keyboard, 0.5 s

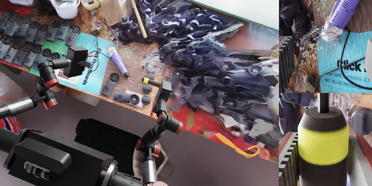R 118 1066 318, 10 72 69, -30 68 -67, 25. L -257 1031 458, 48 76 44, -34 62 -71, 42. Camera 1304, 0 97 26, 100 0 0

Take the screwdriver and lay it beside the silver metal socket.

R> a91 r67 w45 i8 e2 l6 x25 L> d70 r61 s45 i11 q1 l5 z6
